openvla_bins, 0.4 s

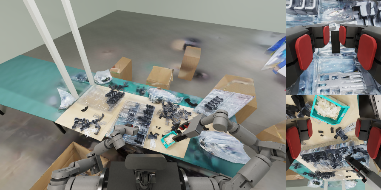R 299 326 1096, -34 49 81, -58 56 -58, 106. L -88 322 1287, 23 15 96, 94 21 -25, 34. Camera 1238, 3 -70 -71

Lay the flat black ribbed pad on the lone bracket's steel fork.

128 128 128 128 128 128 255 129 130 128 128 128 128 118
